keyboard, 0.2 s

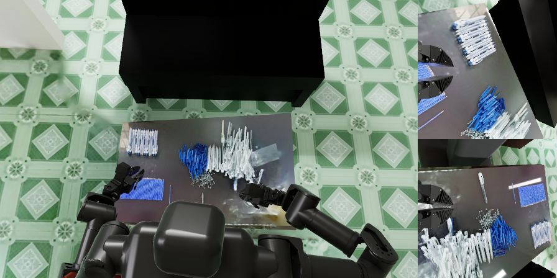R 161 1274 149, -54 83 14, 24 -1 97, 3. L -308 1318 261, 35 74 57, 86 0 -51, 16. Camera 1467, 1 95 30, 100 -1 0

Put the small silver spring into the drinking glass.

R> d25 s1 e1 j2 x3
